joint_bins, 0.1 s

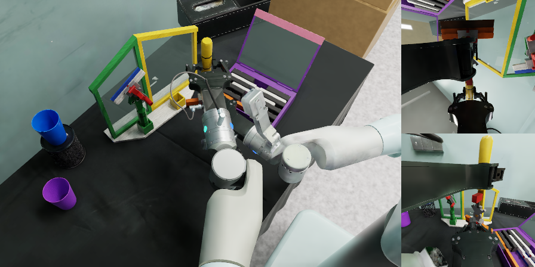R joints 17 3 -57 -85 15 5 -60, 516 22 161, 100 -6 -4, -6 -100 3, 0. L joints -58 45 85 -101 120 20 -16, 531 7 286, 73 -68 9, 68 73 0, 22. Camera 213 419 840, 33 -40 -86, -78 -63 0

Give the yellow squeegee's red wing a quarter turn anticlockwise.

124 131 127 120 127 130 125 0 128 128 128 128 128 128 128 0
